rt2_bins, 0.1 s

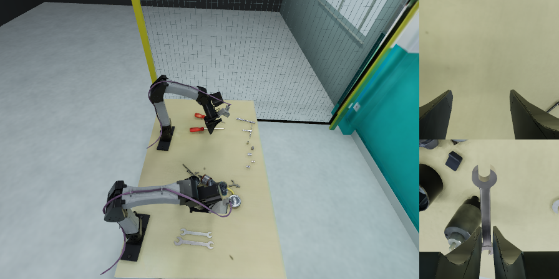R 289 -185 156, 18 26 -95, -2 -96 -26, 10. L 301 322 104, 37 -28 -89, 21 -90 37, 52. Camera 371 -534 1057, -6 63 -77, 100 10 1

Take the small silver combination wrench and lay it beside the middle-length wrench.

0 124 122 112 118 138 130 255 110 137 125 137 145 127 102
